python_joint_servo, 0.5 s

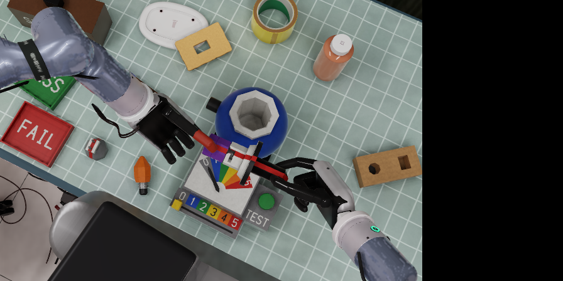R joints 43 -50 50 -101 120 26 -100, 395 -66 295, -4 100 1, 70 3 -71, 25, tips -13 72 145, -28 112 142, -27 76 81, -46 83 80, -63 89 75. L joints -63 -64 -50 -72 -132 66 92, 383 43 295, 9 -100 1, 15 0 -99, 35, tips 13 67 143, 28 118 141, 26 80 79, 43 81 74, 61 89 69. Camera 230 -36 1109, 19 10 -98, 47 -88 0
right.servo_j([0.750, -0.880, 0.873, -1.759, 2.102, 0.458, -1.739])
right.gripper.move(0.025)
right.move_thumb(-0.013, 0.072, 0.145)
right.move_index(-0.028, 0.112, 0.142)
right.move_middle(-0.027, 0.076, 0.081)
right.move_ring(-0.046, 0.083, 0.080)
right.move_little(-0.063, 0.089, 0.075)
left.servo_j([-1.106, -1.125, -0.873, -1.249, -2.307, 1.157, 1.601])
left.gripper.move(0.035)
left.move_thumb(0.013, 0.067, 0.143)
left.move_index(0.028, 0.118, 0.141)
left.move_middle(0.026, 0.080, 0.079)
left.move_ring(0.043, 0.081, 0.074)
left.move_little(0.061, 0.089, 0.069)

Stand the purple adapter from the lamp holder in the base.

right.servo_j([0.750, -0.880, 0.872, -1.759, 2.100, 0.457, -1.739])
right.gripper.move(0.000)
left.servo_j([-1.192, -1.239, -0.870, -0.925, -2.375, 1.442, 1.665])
left.gripper.move(0.000)
left.move_thumb(0.013, 0.066, 0.143)
left.move_index(0.028, 0.117, 0.141)
